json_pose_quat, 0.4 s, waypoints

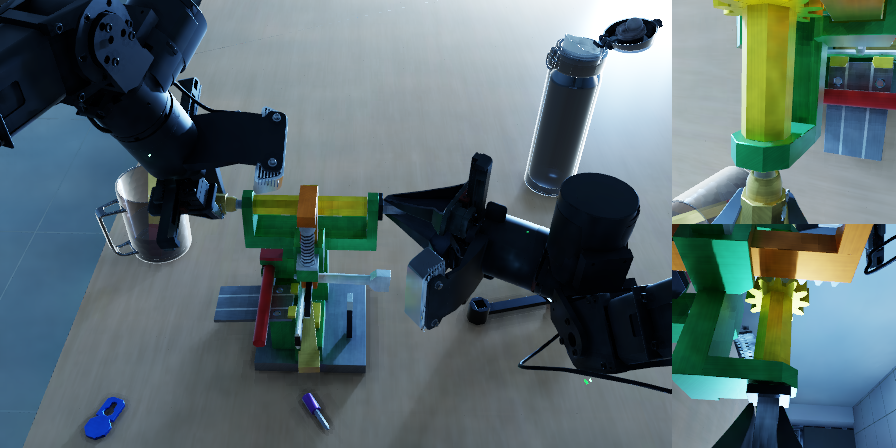R 469 -78 167, 48 87 -1, 1 0 100, 10. L 465 101 169, 35 -26 -90, -93 0 -37, 19. Camera -58 -41 600, 75 3 -65, 5 -100 0
{"right": {"position": [0.469, -0.078, 0.167], "rotation": [0.172, 0.182, 0.687, 0.682], "gripper": 0.010}, "left": {"position": [0.465, 0.101, 0.169], "rotation": [0.041, -0.670, 0.708, -0.221], "gripper": 0.019}}

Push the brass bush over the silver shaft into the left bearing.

{"right": {"rotation": [0.174, 0.184, 0.683, 0.685], "gripper": 0.000}, "left": {"position": [0.465, 0.089, 0.170], "rotation": [0.042, -0.666, 0.709, -0.227], "gripper": 0.000}}
